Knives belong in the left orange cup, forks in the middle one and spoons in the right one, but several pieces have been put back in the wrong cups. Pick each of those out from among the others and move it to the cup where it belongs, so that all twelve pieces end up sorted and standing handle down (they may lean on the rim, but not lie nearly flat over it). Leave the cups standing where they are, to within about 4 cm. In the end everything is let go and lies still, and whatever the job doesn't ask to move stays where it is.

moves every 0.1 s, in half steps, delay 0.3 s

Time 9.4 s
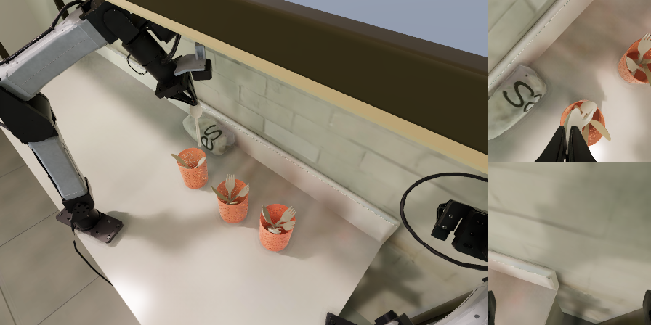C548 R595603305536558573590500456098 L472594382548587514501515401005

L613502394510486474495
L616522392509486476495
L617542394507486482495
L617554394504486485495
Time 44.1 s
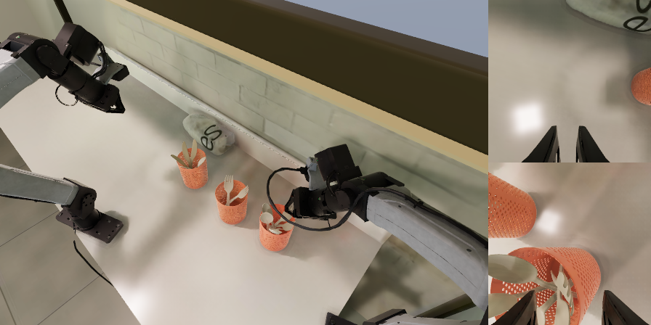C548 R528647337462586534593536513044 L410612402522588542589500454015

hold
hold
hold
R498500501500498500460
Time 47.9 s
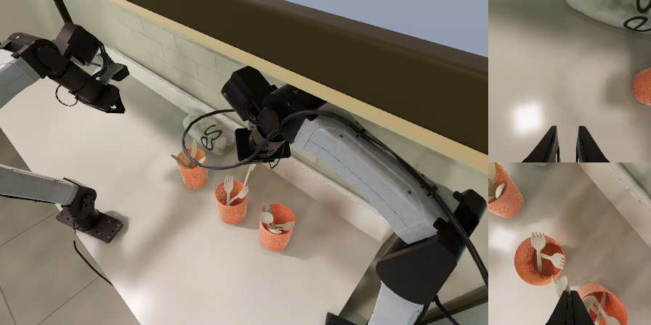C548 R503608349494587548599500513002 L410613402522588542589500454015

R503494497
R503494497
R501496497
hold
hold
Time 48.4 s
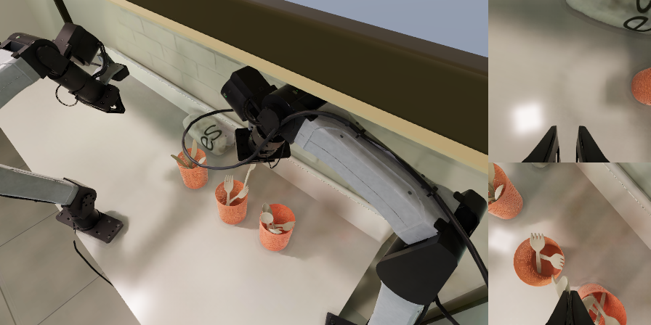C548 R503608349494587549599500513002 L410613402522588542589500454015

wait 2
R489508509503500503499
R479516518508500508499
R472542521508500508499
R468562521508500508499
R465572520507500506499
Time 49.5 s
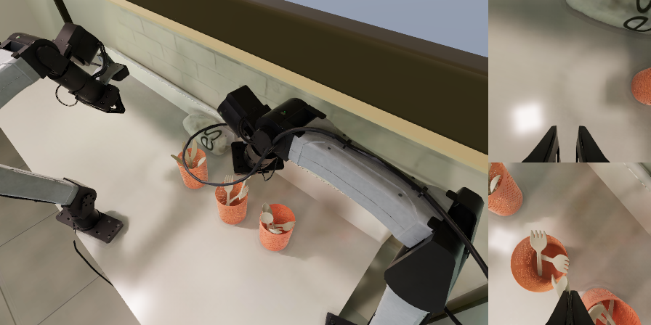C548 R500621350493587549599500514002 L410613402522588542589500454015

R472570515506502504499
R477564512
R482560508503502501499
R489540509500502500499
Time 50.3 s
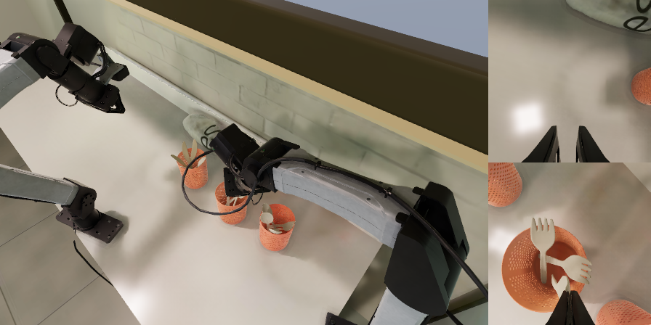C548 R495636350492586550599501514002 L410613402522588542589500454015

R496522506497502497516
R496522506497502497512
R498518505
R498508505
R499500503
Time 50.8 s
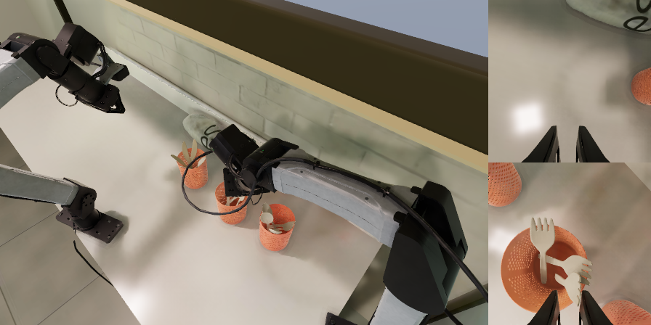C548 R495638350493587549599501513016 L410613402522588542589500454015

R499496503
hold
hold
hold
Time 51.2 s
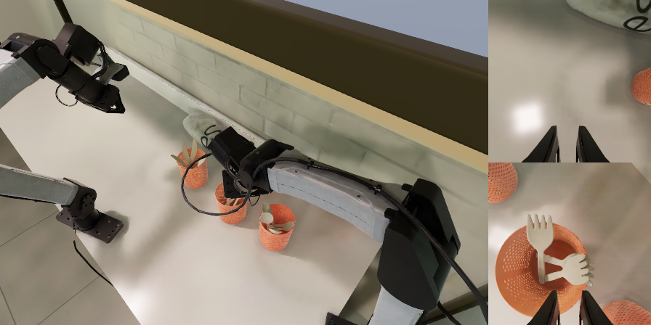C548 R495639350494587549599500513016 L410613402522588542589500454015

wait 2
R507478495
R515458489
R524442481499504498500
R534430474499506498500
R547438462504522505500
R557450451507534510500
R572474429506552515509
R584498413504562518509
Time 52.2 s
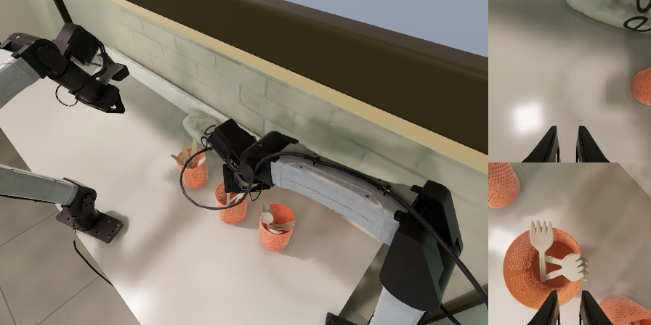C548 R497631349494587550600501510016 L410613402522588542589500454015

R591510403504570518510
R595510403504574520506
R593508413508574523509
R595512419509576525506
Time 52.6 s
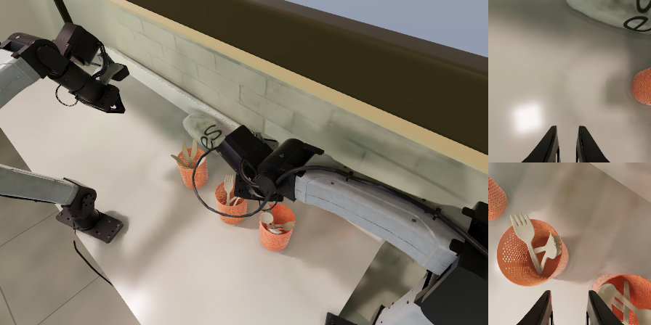C548 R506628338500584554598510485027 L410613402522588542589500454015

R590526432509574526508
R581536440509574526506
R568546457507562521506
R554546468506550515500
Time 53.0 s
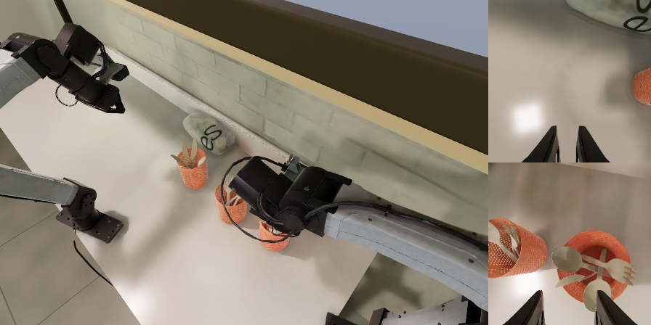C548 R516628326506582557585525454037 L410613402522588542589500454015

R541532480505532507500
R527518486503518503500
R520506491503508501500
R518504492
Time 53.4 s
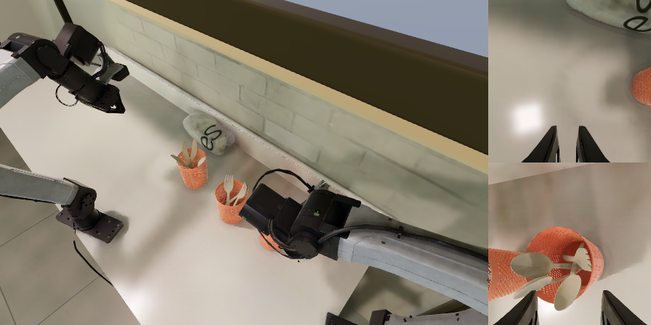C548 R523635322513582556567534434043 L410613402522588542589500454015

R520506491
R522508490499502492500
R518506492499500492500
R513504494499500494500
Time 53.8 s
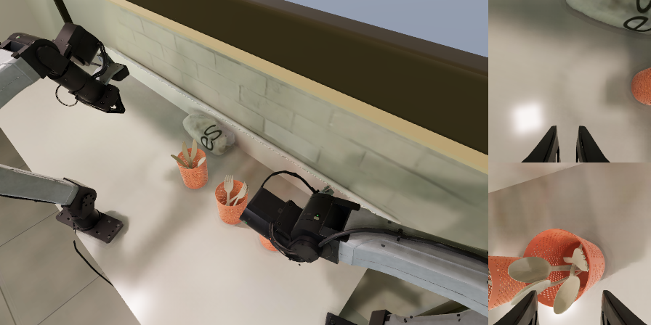C548 R523635322512581557563538433043 L410613402522588542589500454015

R508502494
R507502495
hold
hold
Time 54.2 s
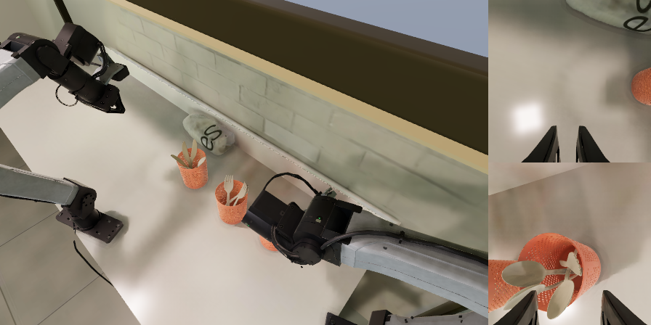C548 R525635321514581557564537432043 L410613402522588542589500454015

hold
hold
hold
R507502501507504490500
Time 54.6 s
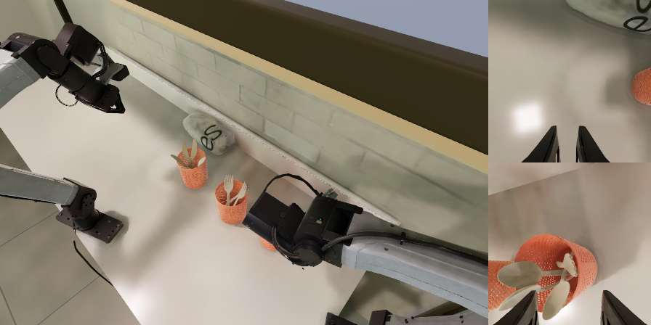C548 R525635321515581557564536432043 L410613402522588542589500454015

R516506502513508479500
R511508506522510475500
R506512513528512475500
R504518520525512482500
R505522526519512489500
R502530530512508497500
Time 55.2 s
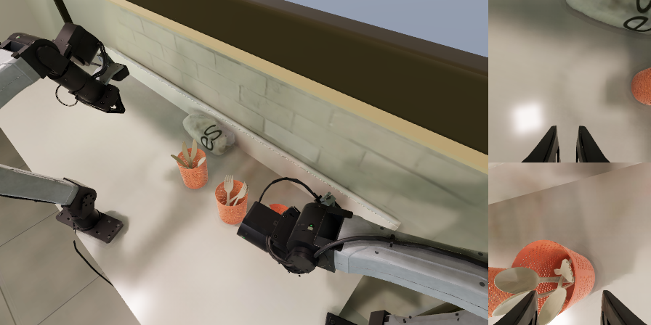C548 R526637321524574563566535434043 L410613402522588542589500454015

R494538531505504502500
R494542531
R492542532
R492536527500498500500
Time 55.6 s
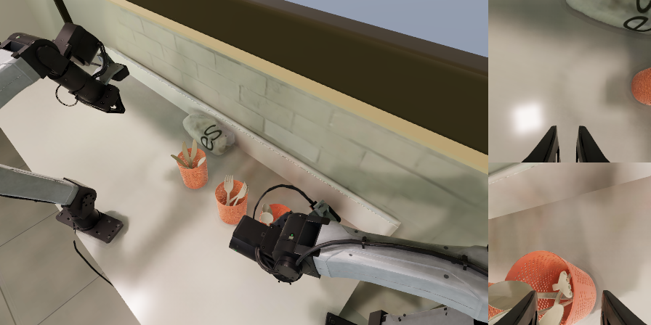C548 R527641323529569567565537434043 L410613402522588542589500454015

R494532522499498498500
R494516516
R493504510501496497500
R494500507
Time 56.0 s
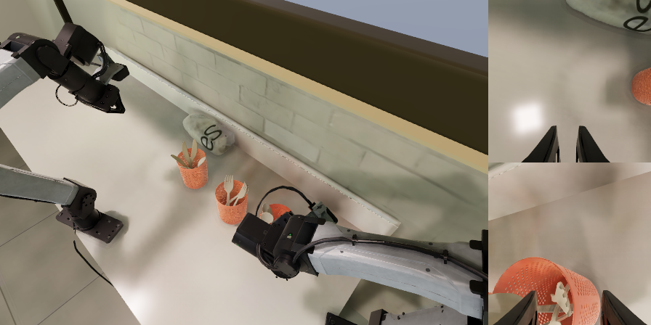C548 R527646326529568567564538433043 L410613402522588542589500454015

R496500506
R499502507
R499502507
R498502505
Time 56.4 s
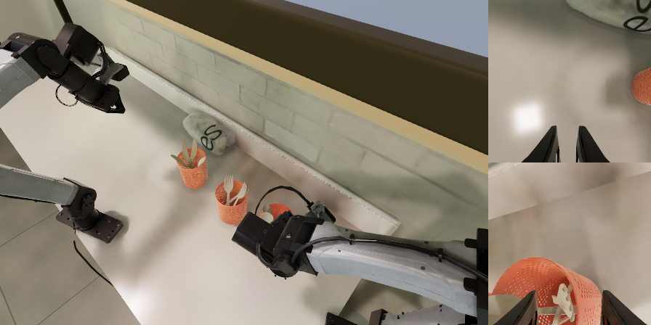C548 R527647327529568567565538434043 L410613402522588542589500454015

R499502503
hold
hold
hold
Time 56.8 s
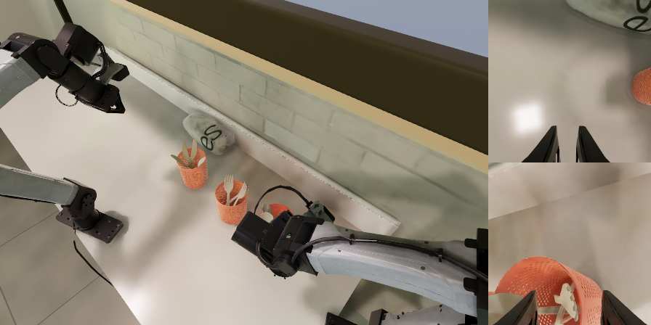C548 R526646327528567568566538435043 L410613402522588542589500454015

hold
hold
hold
R500498500501502502460
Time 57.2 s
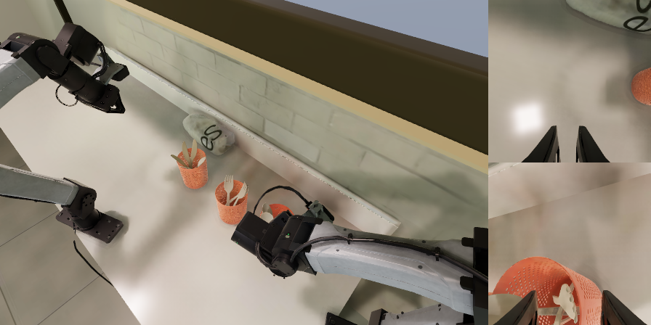C548 R526647328529568568566537435043 L410613402522588542589500454015

R500500500501502502460
R500500500501502502478
hold
hold
hold
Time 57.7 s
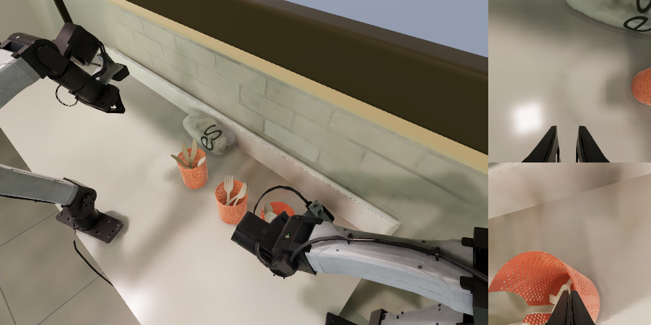C548 R526647328529567568566537435002 L410613402522588542589500454015

R509482492492500491499
R519464483481500482499
R525436478478500479499
R530422474477500482499
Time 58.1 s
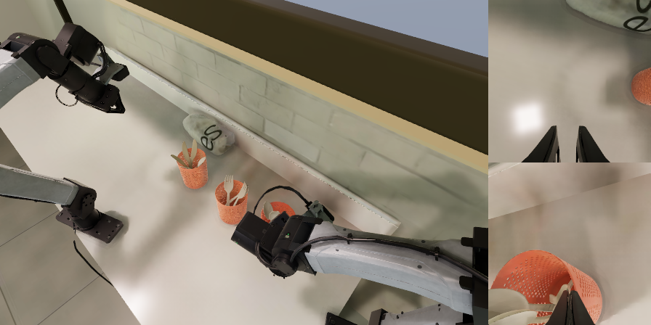C548 R527647327530568568566537434002 L410613402522588542589500454015

R536424469474496485499
R540426467470492491499
R547422473460482498499
R548414481449474503499
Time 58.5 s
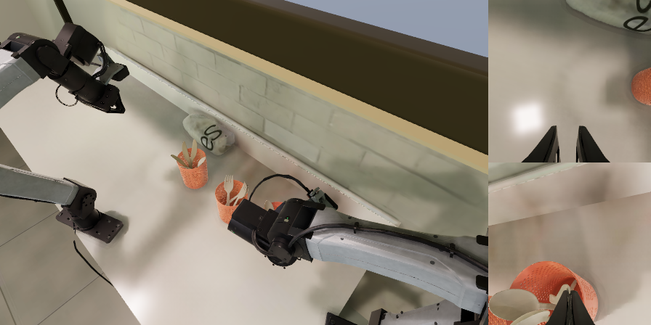C548 R528635327535569563568528432002 L410613402522588542589500454015

R548400494442466508499
R541392499439458511499
R503390516457448506499
R465398531474442501499
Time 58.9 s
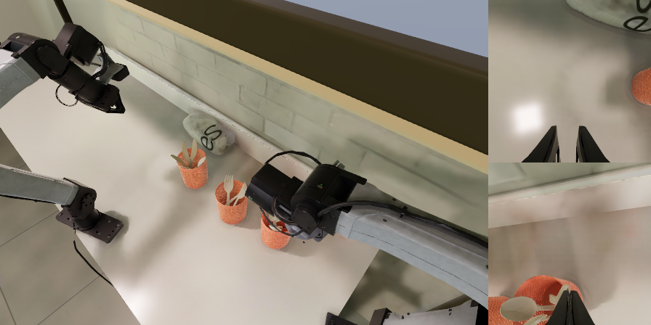C548 R536619328531579553568520430002 L410613402522588542589500454015

R409422551495438489499
R383434571512442484499
R364462577520446476499
R358480584527450471499
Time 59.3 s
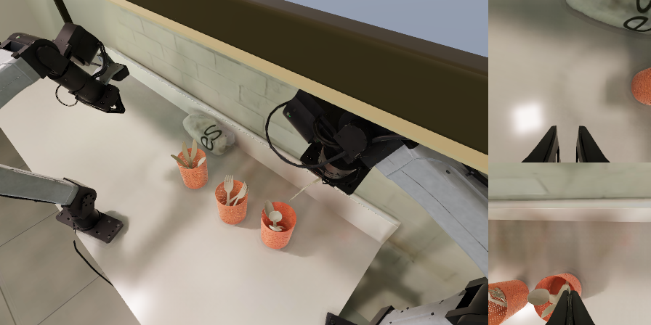C548 R536599336519585549580516442002 L410613402522588542589500454015

R361510585524456465499
R359528586521460464499
R383538571515468469499
R407540556511472475499
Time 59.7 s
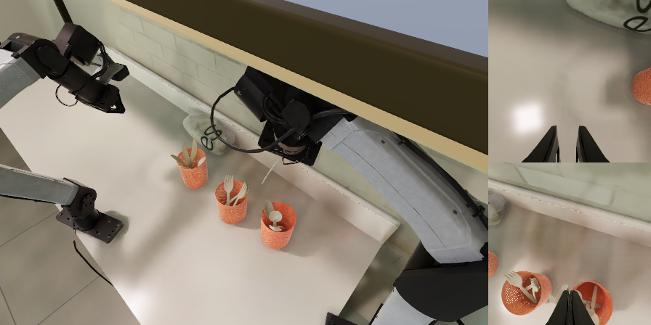C548 R514598348517578560594507466002 L410613402522588542589500454015

R446516532508482488499
R470492517509488496499
R482480508508492503499
R485480505506494504499
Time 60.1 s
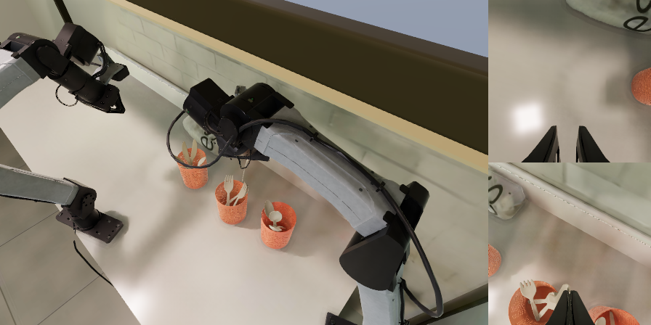C548 R500608357521574564597491479002 L410613402522588542589500454015

R484482503507494506499
R484484503507494506499
R485490500504496505499
R490494498
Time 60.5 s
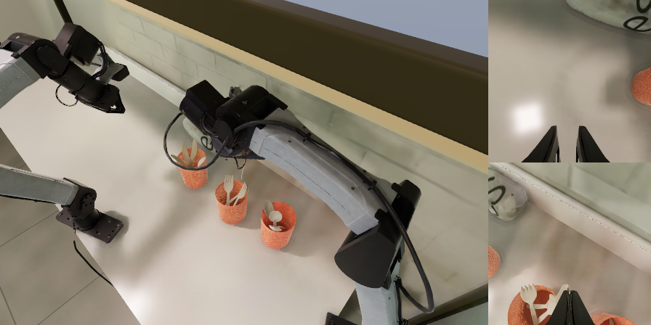C548 R499607358520572566598491480002 L410613402522588542589500454015

R497496497
R499496498
R502496499
R502496499
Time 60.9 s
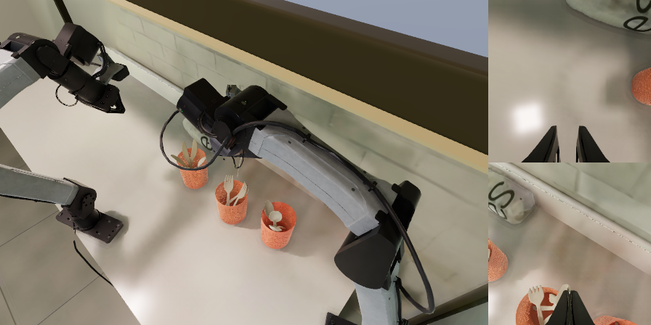C548 R497606358518572567598492481002 L410613402522588542589500454015

R501496497
R501496497
R501496497
R501498497
R501498497
R501498497
R501510497497500499499
R499524498
R492550501497498497499
R486574504
R480586509
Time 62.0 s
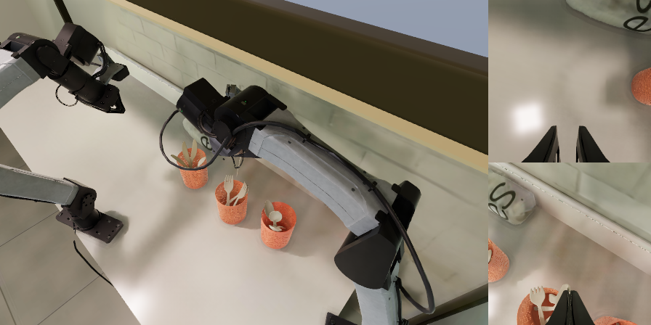C548 R497607358518572567598492482002 L410613402522588542589500454015

R474586511
R473586512502500505499
R473586512502500505499
R476582510
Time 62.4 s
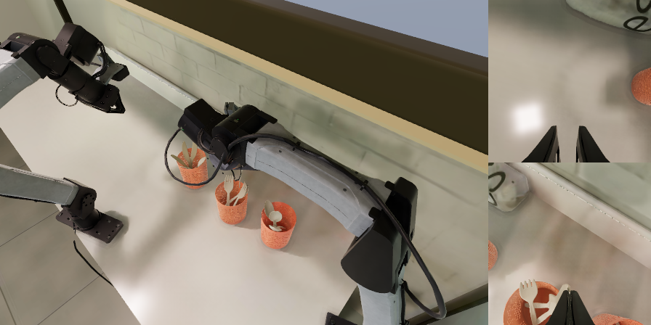C548 R497620358521573565598487482002 L410613402522588542589500454015

R480582509502500504499
R484572509
R487562506500502500499
R487542506
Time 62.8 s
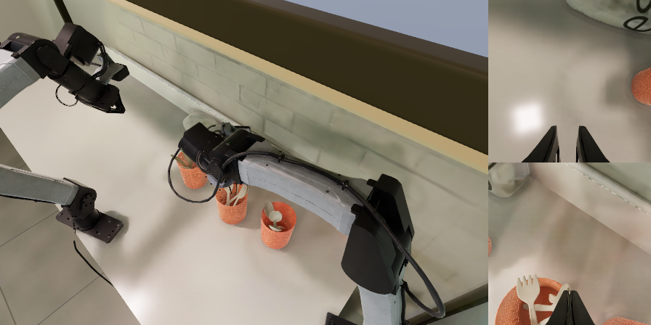C548 R494632358521573565598487483002 L410613402522588542589500454015

R490530507500502500499
R493530505
R496530506
R497532503497502497516
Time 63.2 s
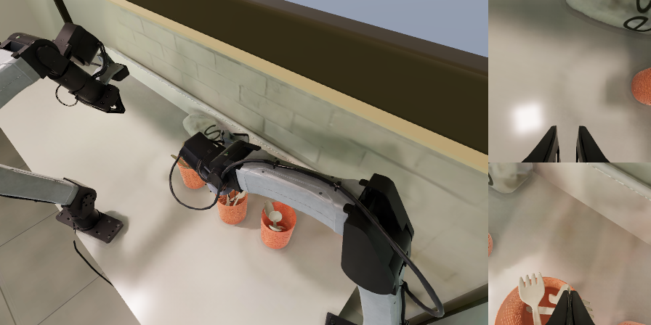C548 R493635359519573566598489483002 L410613402522588542589500454015

R499532503497502497516
R499532503497502497512
R499532503
R501532502496502495500
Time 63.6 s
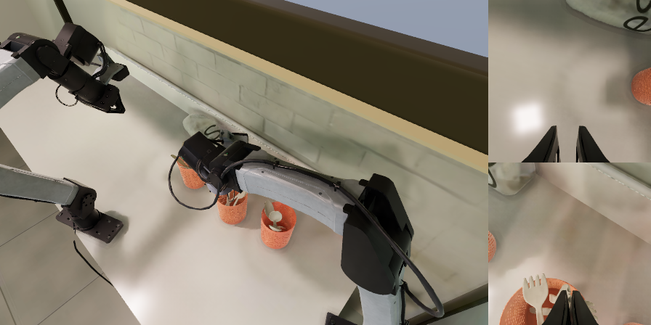C548 R492635359518572566598490483016 L410613402522588542589500454015

R502528499496502495500
R504514498
hold
R503496501
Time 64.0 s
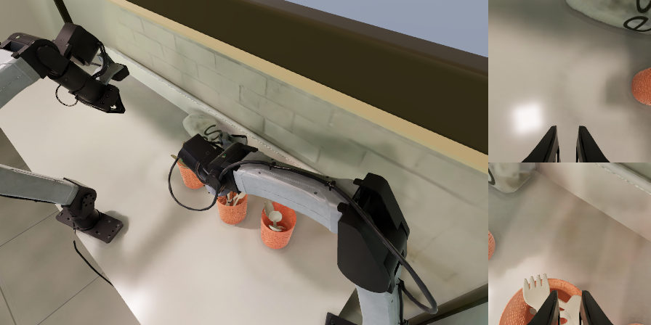C548 R492639359520573565598489483016 L410613402522588542589500454015

R503496501
R502496499
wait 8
R506478489497498499500
R512460477495498498500
R510438478493498503500
R503414481496498511500
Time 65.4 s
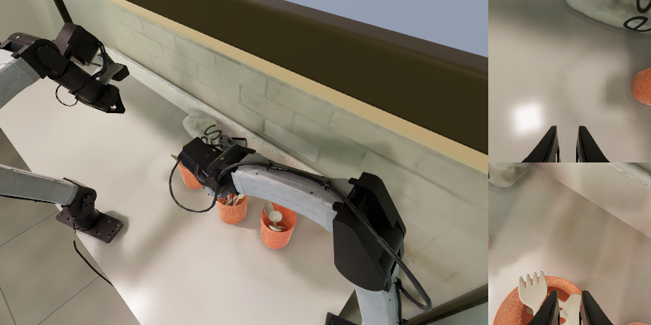C548 R493640359521574565598488483016 L410613402522588542589500454015

R474418501494490531500
R454440516492482545500
R439478531481472556509
R431500548476466561509
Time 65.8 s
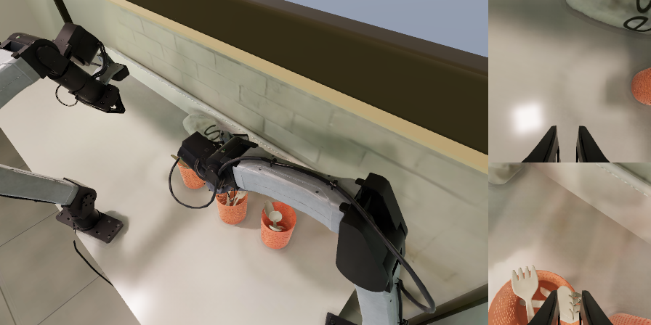C548 R493632357520575563598488483016 L410613402522588542589500454015

R423504554474462566511
R414506553476458570506
R407508552477456571508
R407514552475454572506
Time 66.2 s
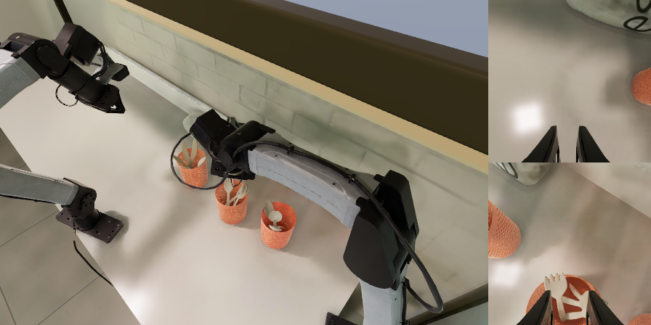C548 R490632363496584554599511490027 L410613402522588542589500454015

R413514551477456571508
R418508551479456571506
R432502543485462561506
R443498538489468551500
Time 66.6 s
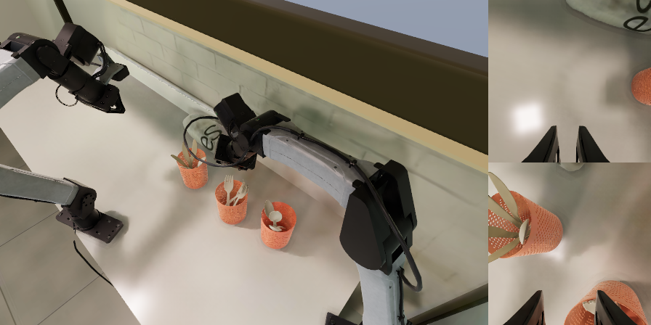C548 R483636372464584539592540498037 L410613402522588542589500454015

R454488520498476536500
R461480511502480525500
R467476504506484519500
R471478504506486515500
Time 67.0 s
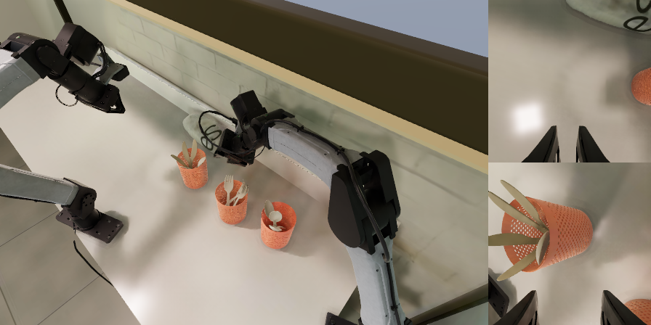C548 R480640379444578527581559500043 L410613402522588542589500454015

R475482507507488512500
R477484508507490512500
R482486508508492509500
R487494506505494507500
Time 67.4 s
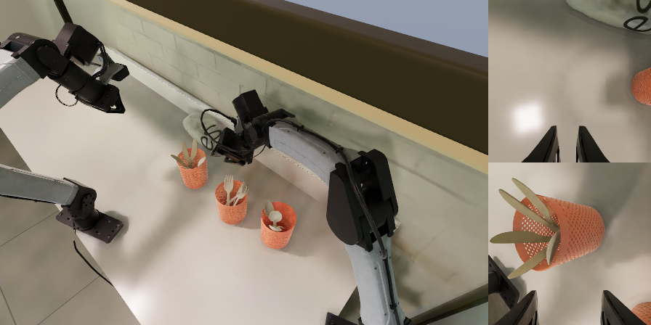C548 R478639378439576525578562502043 L410613402522588542589500454015

R495500502
hold
hold
hold
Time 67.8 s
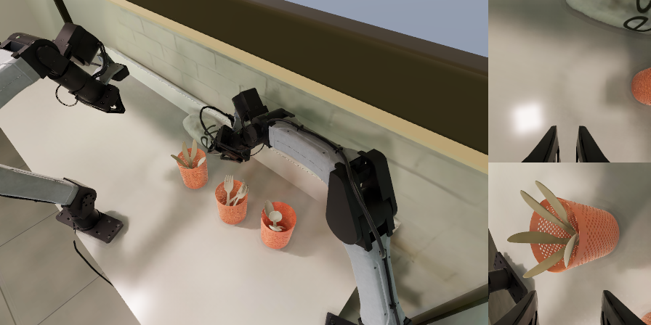C548 R476637379435572525575565507043 L410613402522588542589500454015

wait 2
R485508500501496497500
R469516498503492497500
R460528504505492496500
R459538505504494494500
